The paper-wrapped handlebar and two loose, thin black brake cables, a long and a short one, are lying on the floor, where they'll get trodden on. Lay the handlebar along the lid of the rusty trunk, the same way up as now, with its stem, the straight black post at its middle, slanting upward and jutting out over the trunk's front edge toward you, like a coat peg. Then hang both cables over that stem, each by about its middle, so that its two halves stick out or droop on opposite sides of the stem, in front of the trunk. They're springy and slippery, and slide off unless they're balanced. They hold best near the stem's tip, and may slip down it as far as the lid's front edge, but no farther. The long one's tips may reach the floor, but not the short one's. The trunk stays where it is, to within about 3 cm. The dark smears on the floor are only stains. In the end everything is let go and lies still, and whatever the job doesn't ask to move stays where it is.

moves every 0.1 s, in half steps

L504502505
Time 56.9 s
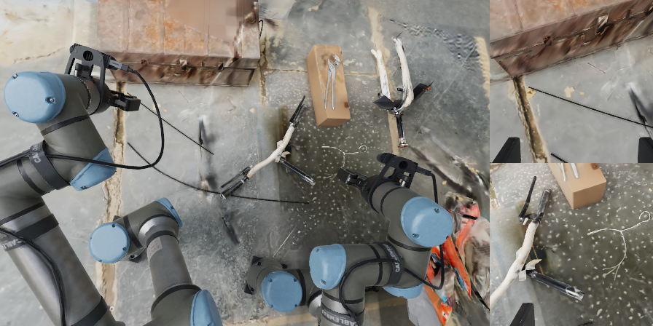C575 R609682284515589543596498471087 L447679330512588545596501473087

L516506516497504498500
L536516533491508495500
L561526550488514493500
L590538565483516493500
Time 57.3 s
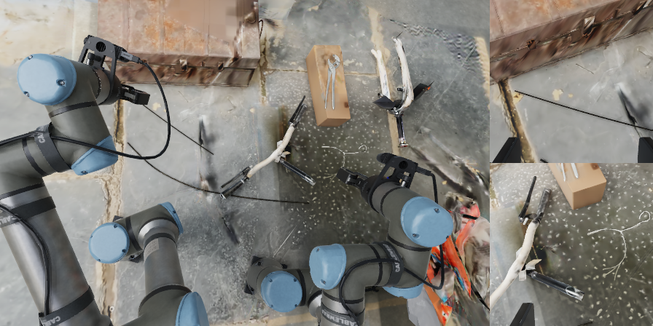C575 R609682284515589543596498471087 L455682336517590540594497467087

L618552575481520493500
L650570577477522496500
L680588569476524497500
L712606554474524501500
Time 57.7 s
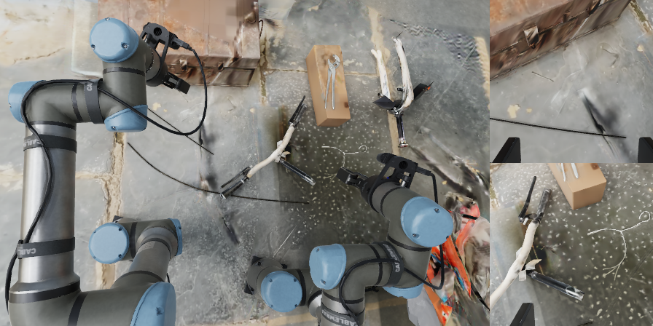C575 R609682284515589543596498471087 L482695349524594524589489456087

L737624531474526505500
L757640501474526508500
L762652469477526512500
L669602470486516508500
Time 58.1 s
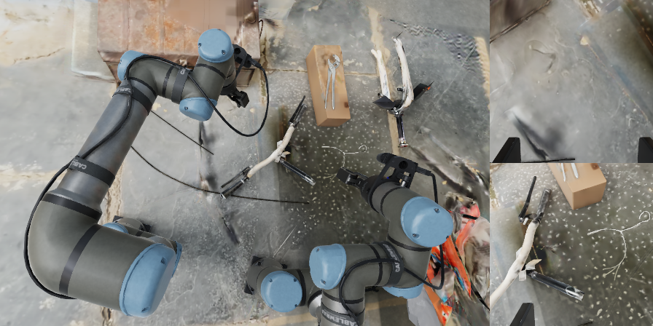C575 R609682284515589543596498471087 L526719349521598506582486444087

L662604450488516509500
L668614428489516510500
L722656388486522515500
L686642382491520515500
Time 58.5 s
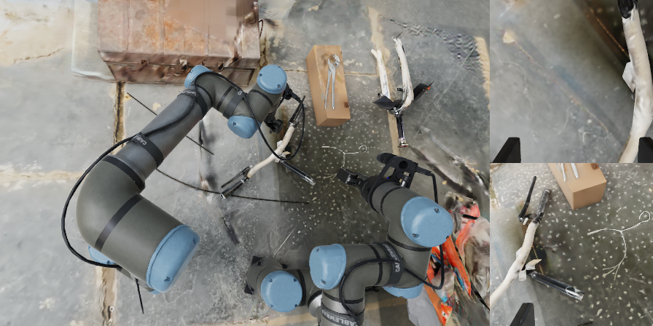C575 R609682284515589543596498471087 L558741335514599497576487437087

L647622389493516512500
L605594409497512510500
L563558440497506505500
L528526472
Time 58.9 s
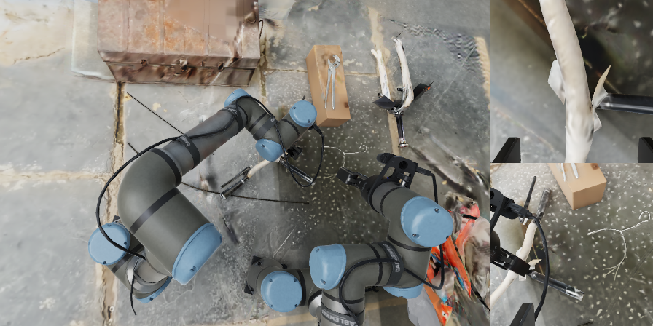C575 R609682284515589543596498471087 L576756320508599493572489432087

L509506493
hold
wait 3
L502512501500500500492
L503522502500500500492
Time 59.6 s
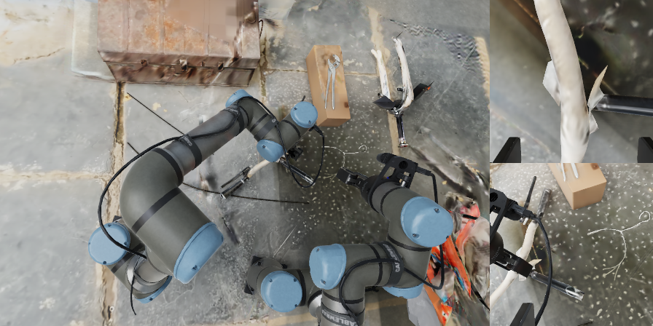C575 R609682284515589543596498471087 L576758320508599493572489432083

L505530503500500500484
L504532500500500500491
L503530499500500500484
L501530498500500500492
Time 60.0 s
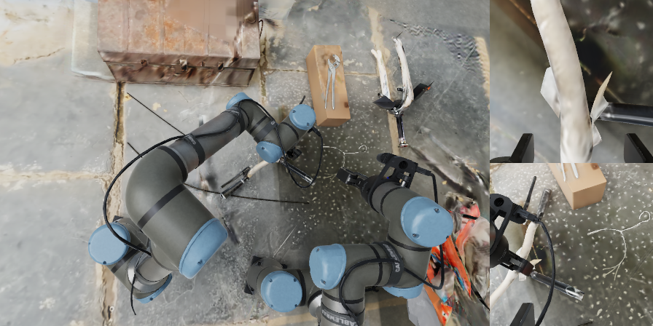C575 R609682284515589543596498471087 L577762320508599493572489432070

L500526500499500502486
L500526500499500502493
L500518500500500500493
L500516500500500500493
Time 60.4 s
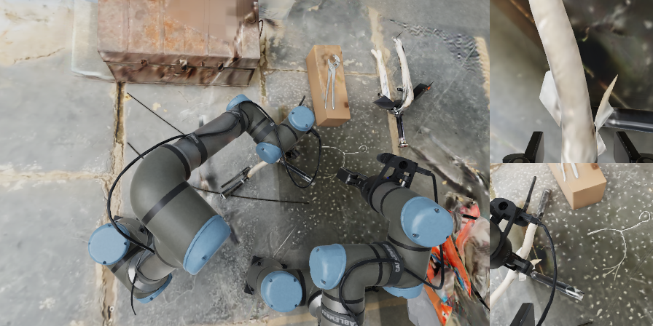C575 R609682284515589543596498471087 L577767320508599493572489432056

L498516499500500500494
L498514499500500500494
L500508500500500500460
L498504499500500500460
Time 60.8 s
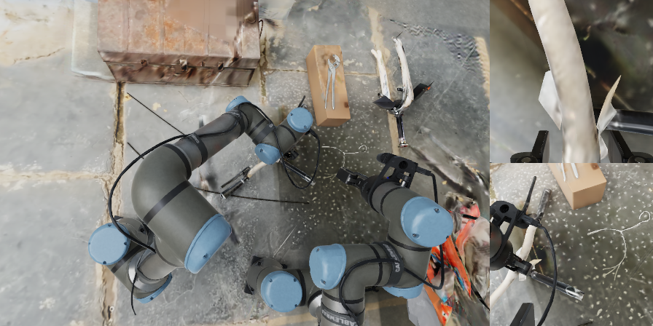C575 R609682284515589543596498471087 L577769320508599493572489432040

L500502500500500500460
L500500500500500500467
L498500499500500500470
L498500499500500500470
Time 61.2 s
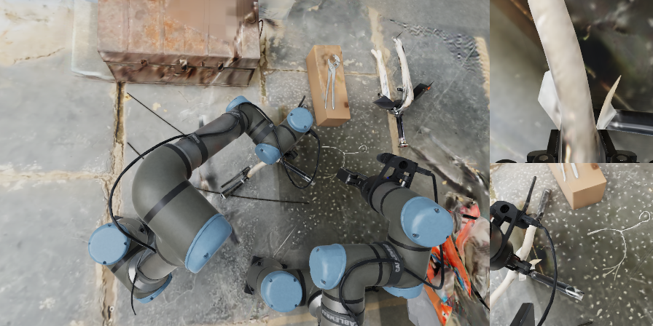C575 R609682284515589543596498471087 L577769320508599493572489432030

L500500500500500500470
hold
hold
hold
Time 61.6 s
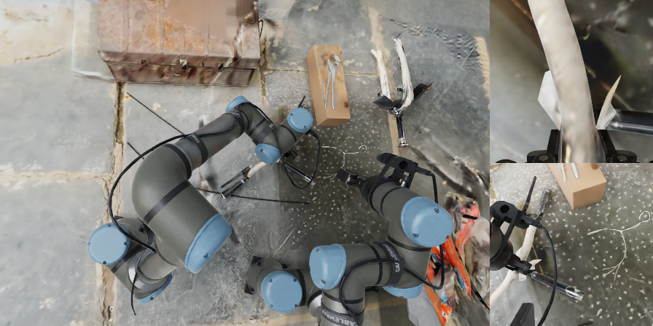C575 R609682284515589543596498471087 L577769320508599493572489432030

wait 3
L499492502
L498484503
L500476504
L502468508
L502468508
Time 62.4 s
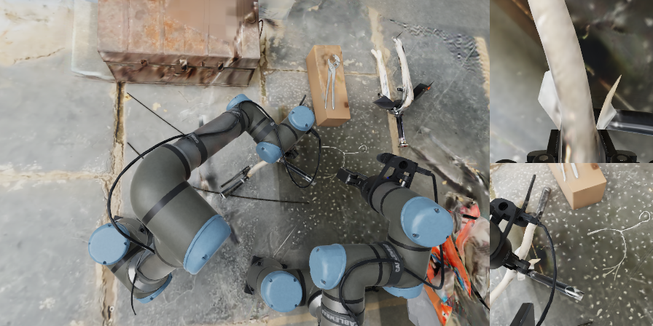C575 R609682284515589543596498471087 L577766320507599492572489432030

L500468507
L501478505
L501484505
L500492504
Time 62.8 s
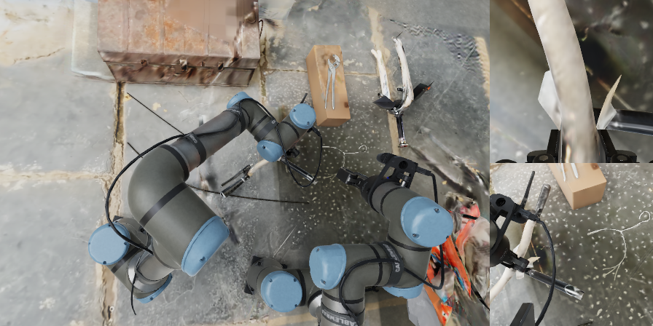C575 R609682284515589543596498471087 L577763320508599492572489432030

L500492504
L501494503
L501494503
L501494503
L501496503
hold
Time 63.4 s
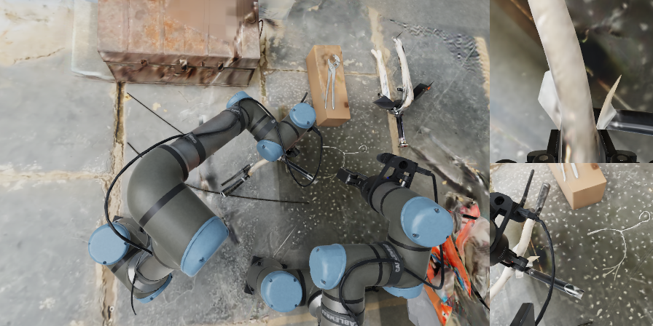C575 R609682284515589543596498471087 L577762321508599493572489432030

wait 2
L495492509502502501490
L481468528502508501490
L459432557502514501490
L434396584500520500490
L410370598500524500490
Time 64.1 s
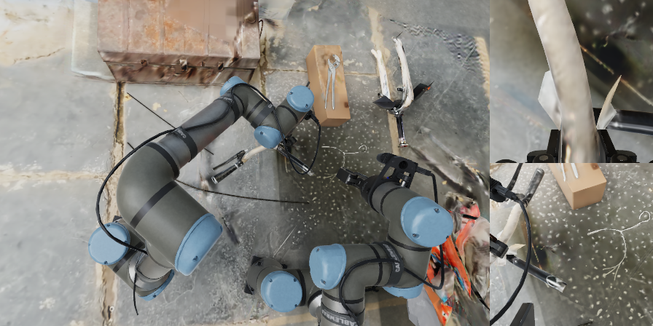C575 R609682284515589543596498471087 L569750331507599493566490425030

L389352602500530500490
L372338594500532500490
L361334582500532500490
L356338563500532500490
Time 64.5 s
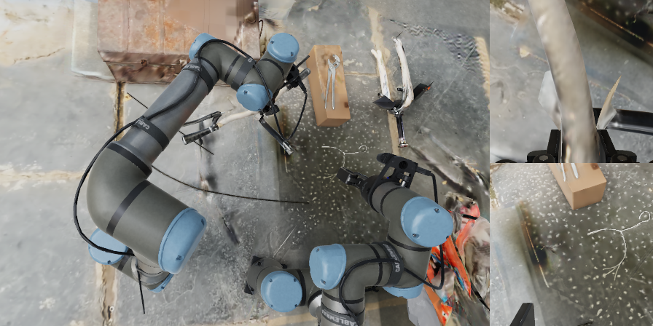C575 R609682284515589543596498471087 L546721348505599491550490414030

L364354545500530500490
L380374526500526500490
L407404512500518500490
L440440504498512499490
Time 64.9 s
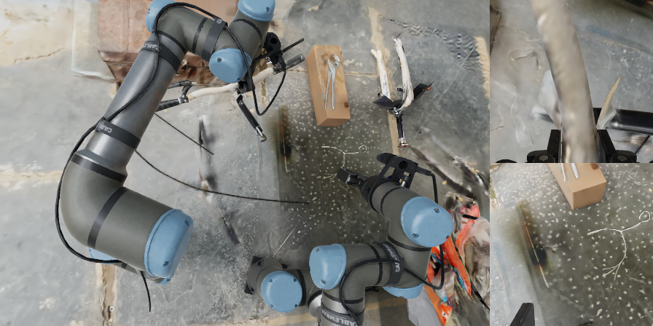C575 R609682284515589543596498471087 L526700353504599491537490408030

L474474501
L493494500
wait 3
L495500513
L478502550500506500490
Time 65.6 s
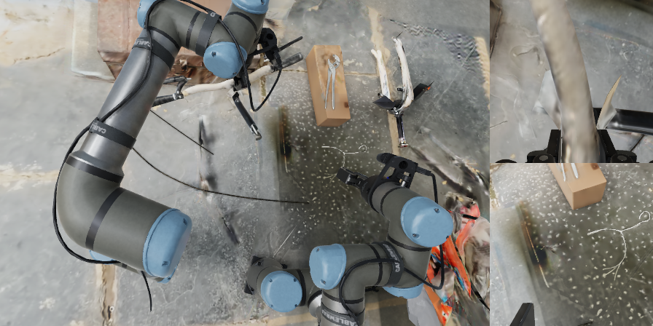C575 R609682284515589543596498471087 L523697354504599490535489407030

L449504602502514501490
L417512648502522501490
L388518673500526500490
L367526682499528502490
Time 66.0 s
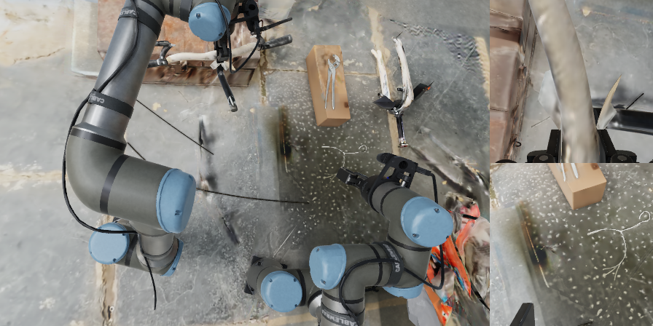C575 R609682284515589543596498471087 L508699380503600491522490403030

L354532672499528502490
L357534648499524502490
L378532612498520499490
L419524570497512501490
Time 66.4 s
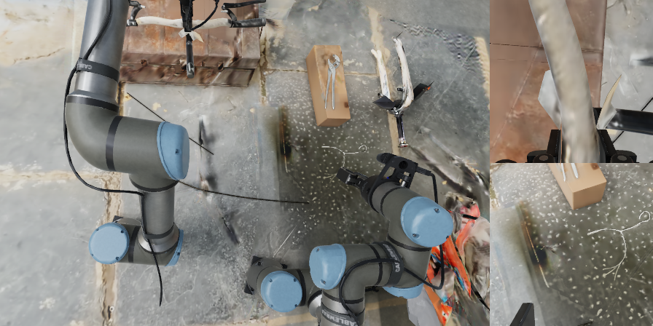C575 R609682284515589543596498471087 L484703404501600490508490401030

L463514531498506499490
L490506508
L500504500
hold
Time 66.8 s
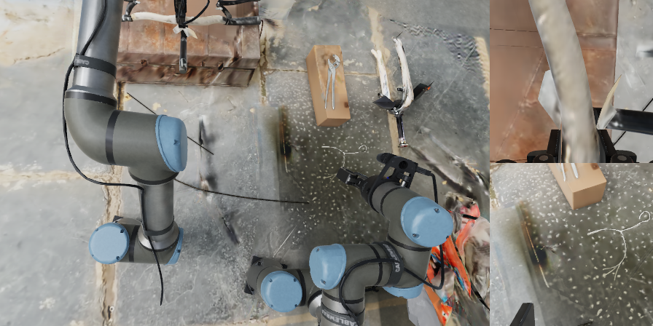C575 R609682284515589543596498471087 L482705407502599490506490401030

hold
L500510500
L500520500
L500526500
L500524500
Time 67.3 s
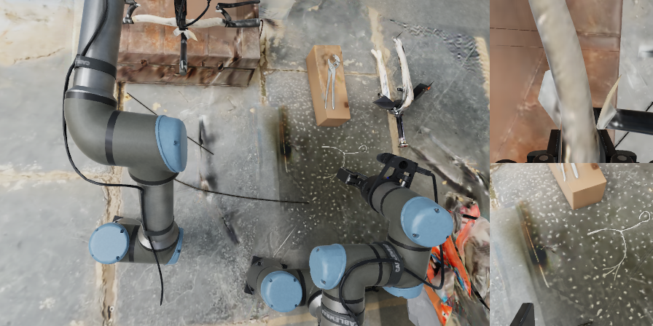C575 R609682284515589543596498471087 L482708407502599490506489401030

L501518498
L499512497
L501506498
L500506500
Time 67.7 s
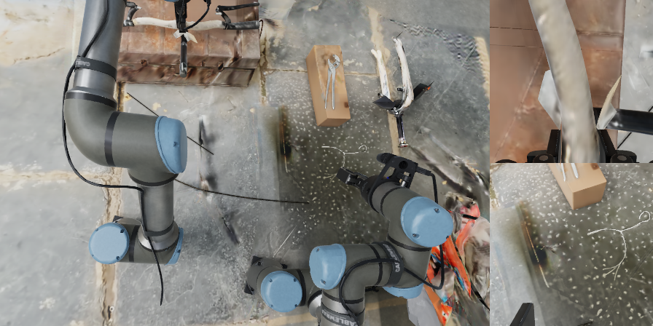C575 R609682284515589543596498471087 L482710407502599490506489401030

L500504500500500500535
L500504500499500502535
L500500500500500500535
L500502500500500500526
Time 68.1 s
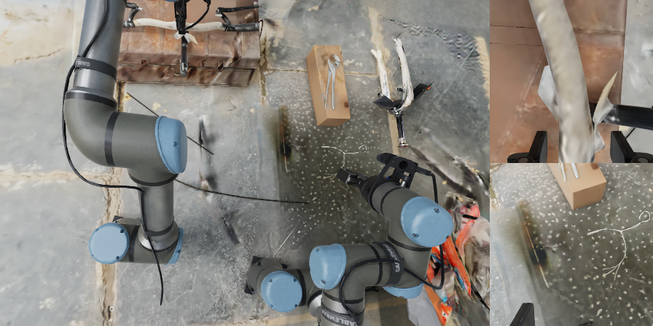C575 R609682284515589543596498471087 L481710407501599490507490401057

L501506498498500499513
hold
hold
L500504500
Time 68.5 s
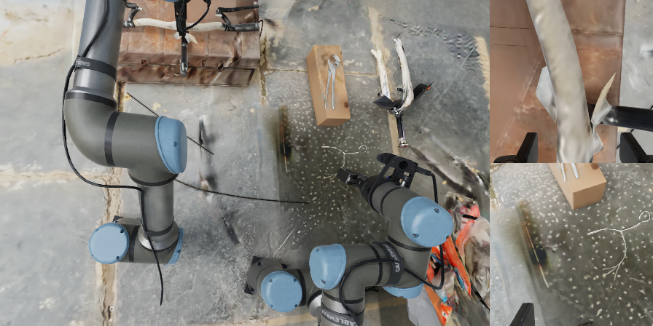C575 R609682284515589543596498471087 L481710407501599489507489401064

hold
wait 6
L500488500
L500476500
L501466503
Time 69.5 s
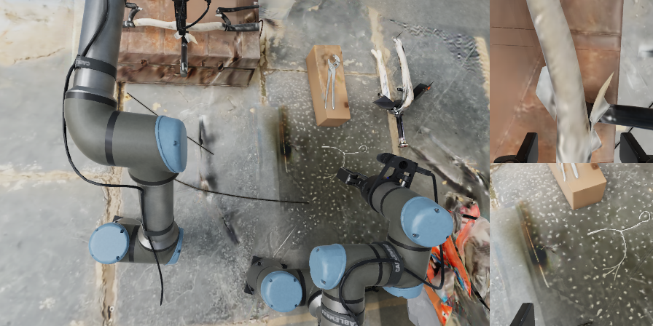C575 R609682284515589543596498471087 L481708407501599489507489401064

L501466503
L500466500
L500466500
L500478500
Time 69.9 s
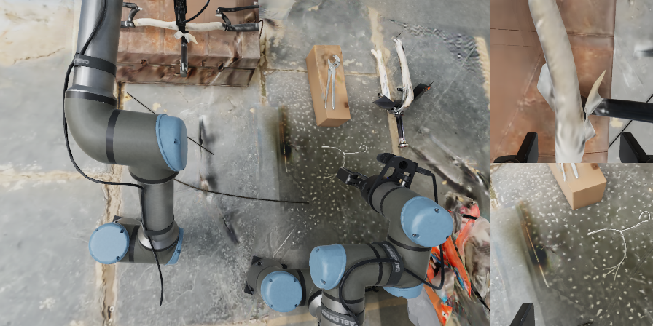C575 R609682284515589543596498471087 L481703407501599489507489401064

L501488503
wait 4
L496496495502502501500
L484488484502506501500
L468476465503510499500
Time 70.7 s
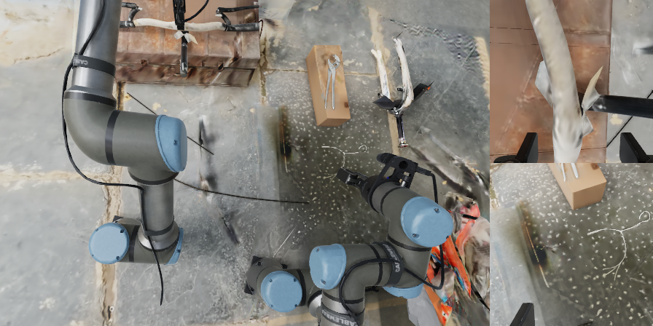C575 R609682284515589543596498471087 L480702405501599489505489401064

L450460443504516498500
L439456422505520496500
L430454403505524496500
L424458385505526496500
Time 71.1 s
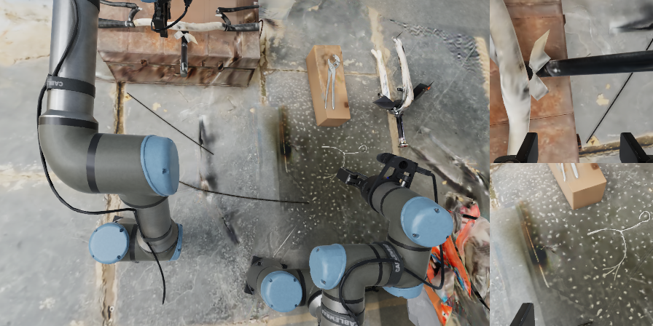C575 R609682284515589543596498471087 L469695391502600491492491401064

L424464369505530499500
L428476355507532500500
L434490345507534500500
L440506339507532500500
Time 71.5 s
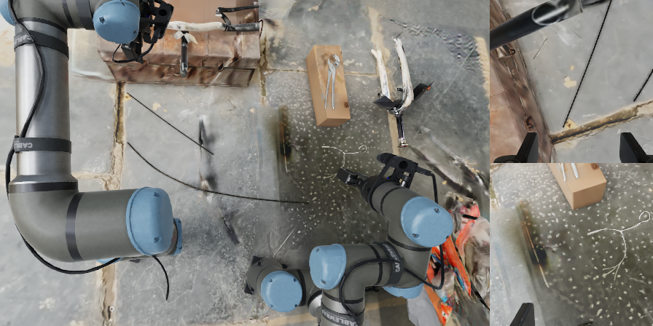C575 R609682284515589543596498471087 L456691365501600494472495404064

L450520340505532499500
L461534347507532500500
L469544356506530501500
L477552370506528501500
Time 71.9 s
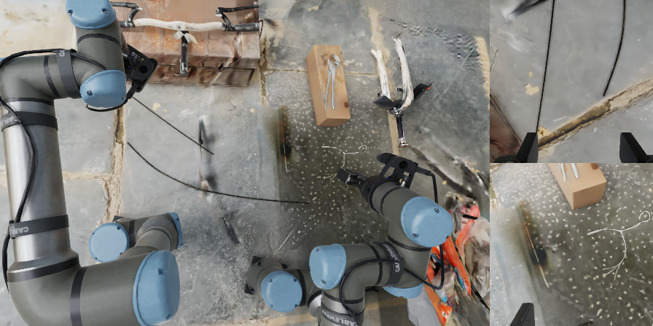C575 R609682284515589543596498471087 L449698338501600498454498411064

L485552389503522502500
L490548411504520500500
L495540434503514502500
L496526460502510501500
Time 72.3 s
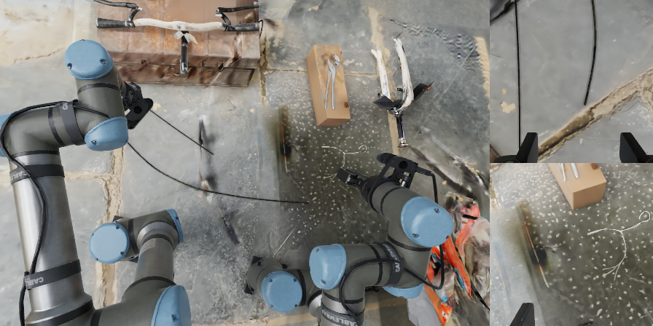C575 R609682284515589543596498471087 L448706323500600500445500417064

L500512481
L499502495
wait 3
L501508505
L504530525
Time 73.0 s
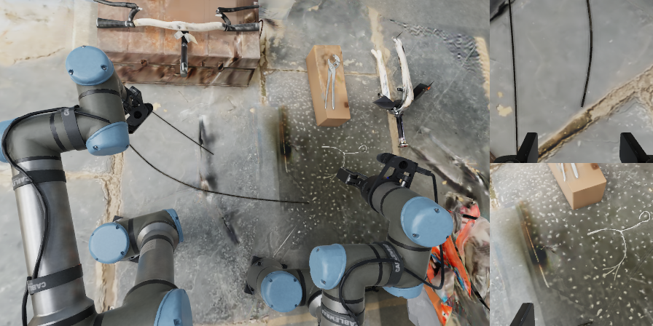C575 R609682284515589543596498471087 L447708322500600500444500417064

L510562554
L519598578
L530626590
L540650589
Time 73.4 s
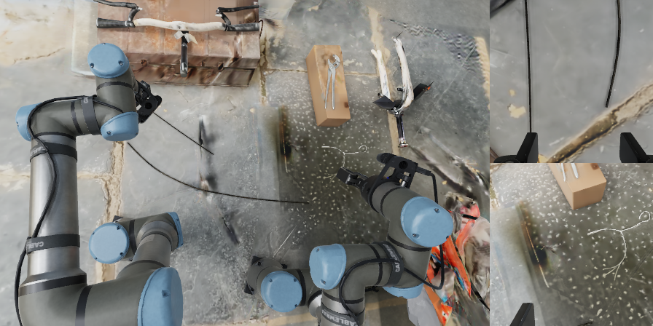C575 R609682284515589543596498471087 L451725336500600500444500417064

L553666580
L559674565
L564672545
L561660527
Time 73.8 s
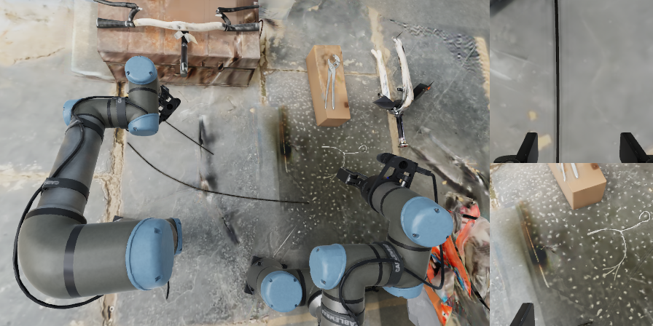C575 R609682284515589543596498471087 L461756347500600500444500417064

L557636510
L545606503
L530566497
L513530498
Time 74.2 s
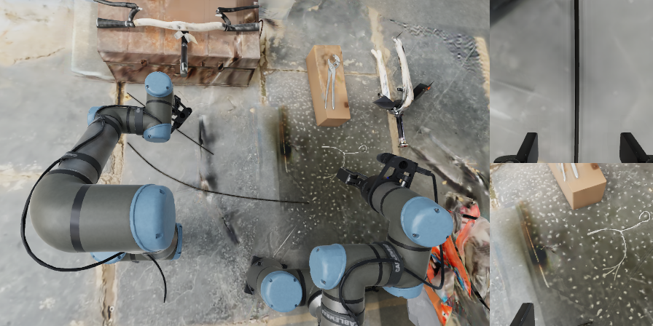C575 R609682284515589543596498471087 L468773348500600500444500417064

L504508498
hold
hold
hold
L501508498500500500482
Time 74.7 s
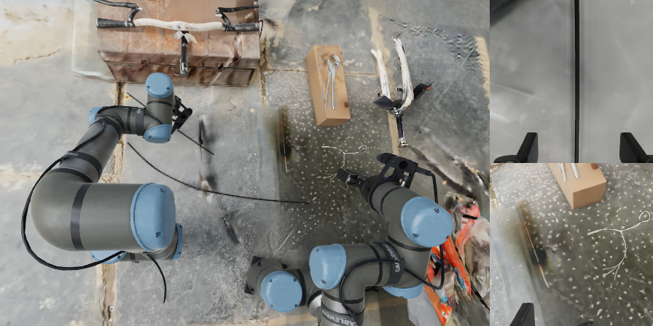C575 R609682284515589543596498471087 L469773348500600500444500417064

L503514499500500500482
L503514499500500500483
L503512499500500500480
L501512498500500500481
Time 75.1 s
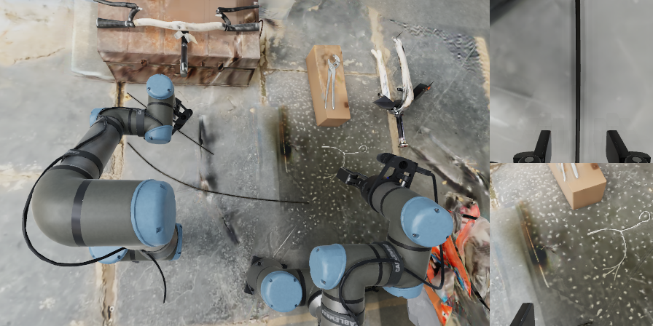C575 R609682284515589543596498471087 L469776348500600500444500417037

L501514498500500500483
L503510499
L503508499500500500485
L503508499500500500485
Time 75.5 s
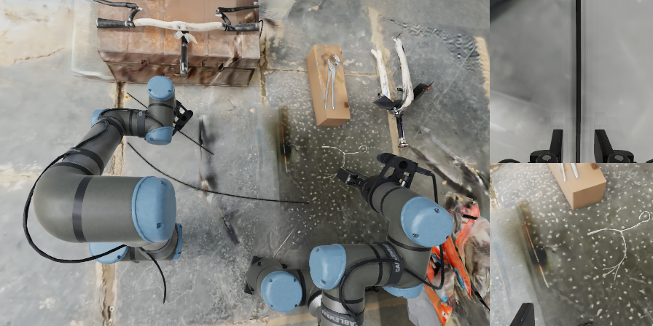C575 R609682284515589543596498471087 L469777347500600500444500417020

L501510498500500500486
L501508498
L501506498
L500506500
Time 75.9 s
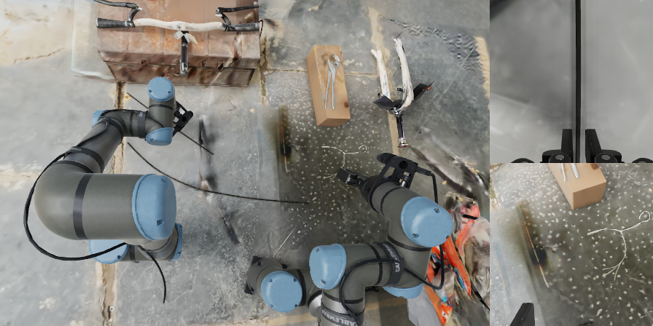C575 R609682284515589543596498471087 L469779347500600500444500417013

L500506500
L500506500
L500506500
L500506500
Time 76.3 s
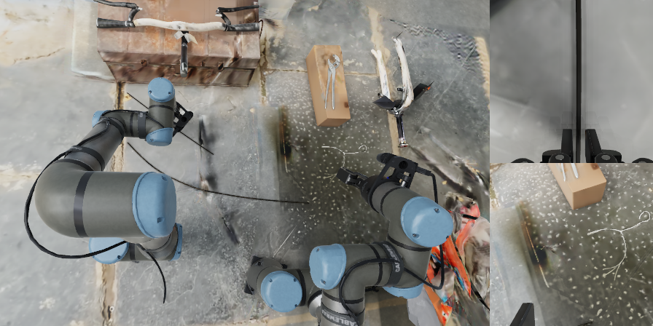C575 R609682284515589543596498471087 L469780347500600500444500417013

L500506500
L501506498
L501506498
L500504500
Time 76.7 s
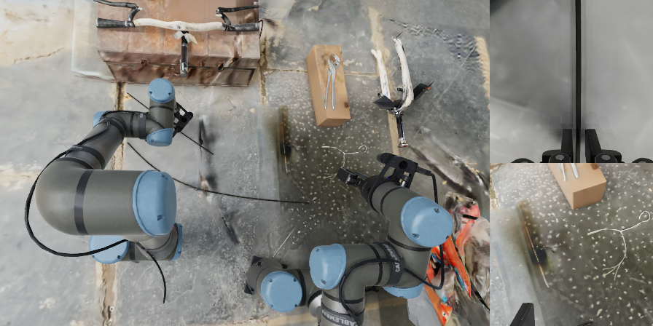C575 R609682284515589543596498471087 L469781347500600500444500417013

L502504501
L502506501
L502506501
L500506500
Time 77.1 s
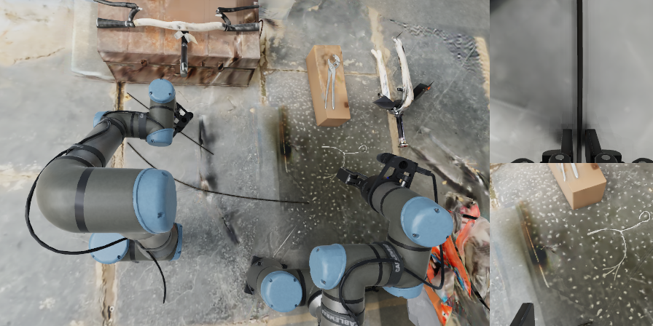C575 R609682284515589543596498471087 L469782347500600500444500417013

hold
hold
hold
hold
L500500500500500500487
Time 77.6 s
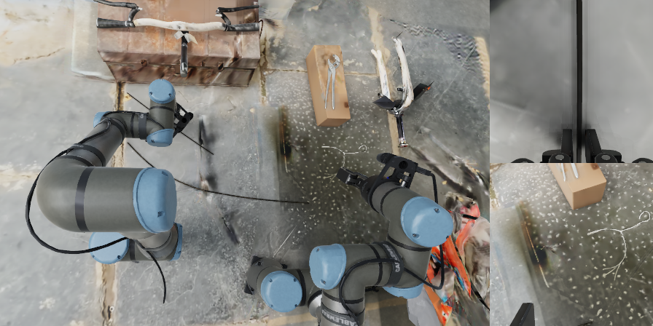C575 R609682284515589543596498471087 L469782347500600500444500417012

L500500500500500500487
L500500500500500500488
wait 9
L501492498
L499484497
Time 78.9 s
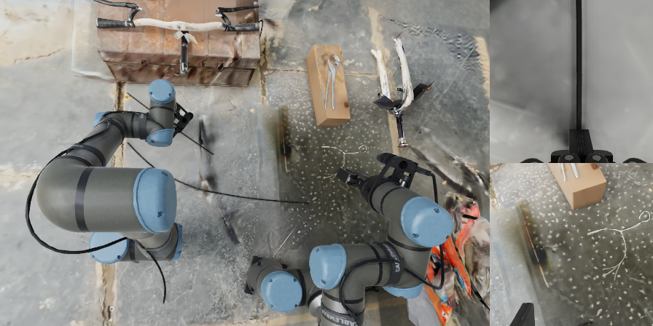C575 R609682284515589543596498471087 L469782347500600500444500417002

L500476496
L501472498
L500472500
L500472500
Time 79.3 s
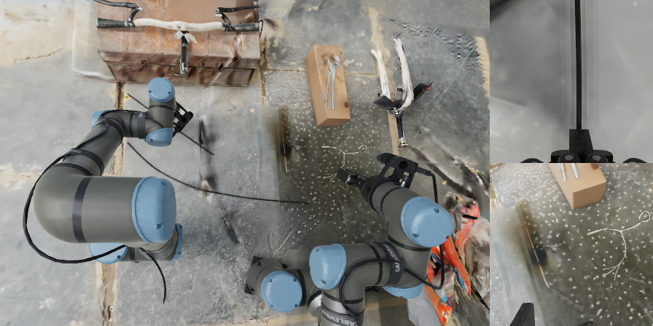C575 R609682284515589543596498471087 L469778346500600499444499417002

L500482500
L501490503
L501496503
L501496503
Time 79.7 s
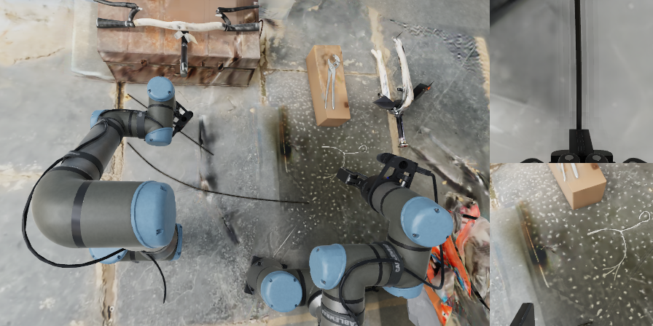C575 R609682284515589543596498471087 L469776346500600500444500417002

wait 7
L485492505500498500497
L450466514500494500497
L394430526500490500497
L340392526500486500497
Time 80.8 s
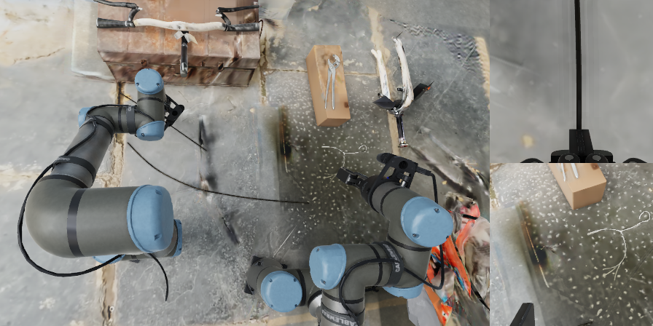C575 R609682284515589543596498471087 L458768349500600500447500415002

L299362514500482500497
L276340486500478500497
L271326448500478500497
L283322411500478500497
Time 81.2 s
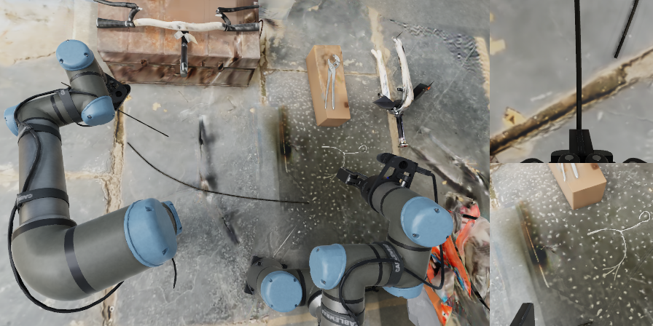C575 R609682284515589543596498471087 L419739345500600499458499409002

L313328384500478500497
L350344372503480499497
L392370376503482499497
L429402395502486501497
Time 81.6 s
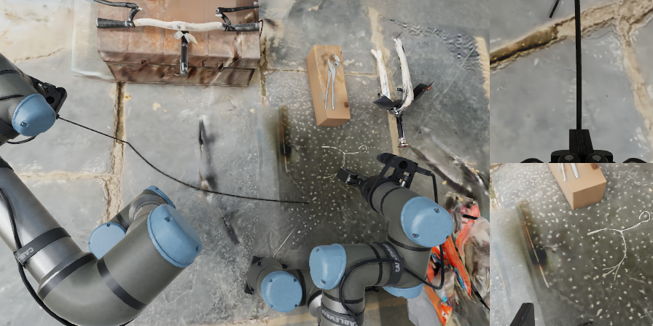C575 R609682284515589543596498471087 L393713323500600500470500405002

L462440431500490500497
L484474468
L495494492
hold
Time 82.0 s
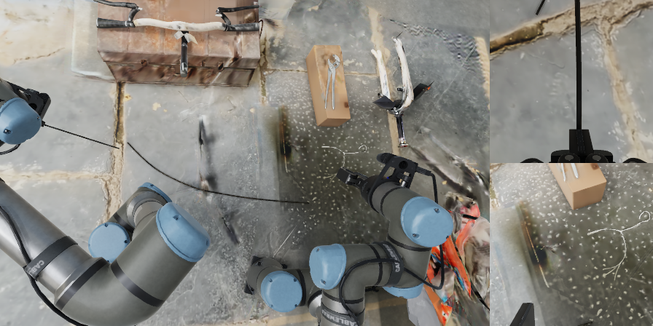C575 R609682284515589543596498471087 L390707317500600500473500404002

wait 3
R488512512498494499500
R454544542492476498500
R398594582482450494500
R337646606476424490500
R287688601470404487500
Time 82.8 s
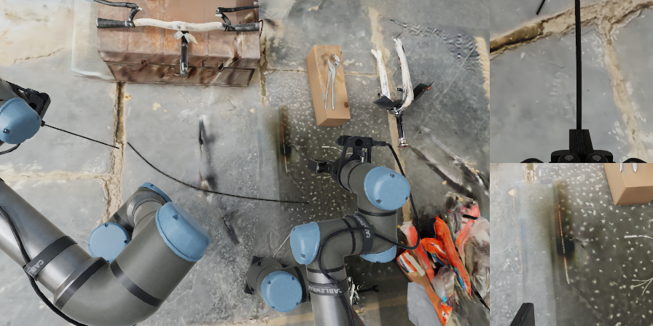C575 R594695296508592538600493496087 L390707317500600500473500404002

R349634559480432491500
R330648532478426489500
R303672502477414488500
R323658497478422489500
